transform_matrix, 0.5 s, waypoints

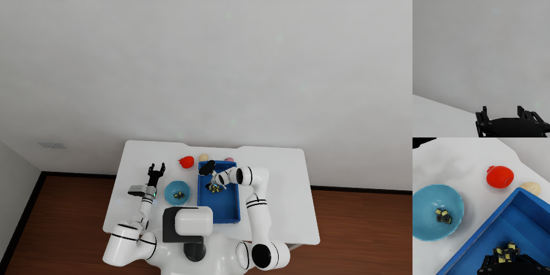R 402 -25 119, 24 24 -94, 75 -66 2, 26. L 473 277 153, 100 -7 -6, -4 -93 36, 62. Camera -112 -36 1417, 53 4 -84, 8 -100 1
right matrix: 0.613 0.754 0.236 0.402 0.714 -0.657 0.243 -0.025 0.338 0.019 -0.941 0.119; gripper: 0.026
left matrix: 0.081 -0.039 0.996 0.473 0.360 -0.931 -0.066 0.277 0.929 0.364 -0.061 0.153; gripper: 0.062

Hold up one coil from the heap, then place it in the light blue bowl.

right matrix: 0.684 0.685 0.251 0.417 0.661 -0.728 0.182 -0.053 0.307 0.041 -0.951 0.099
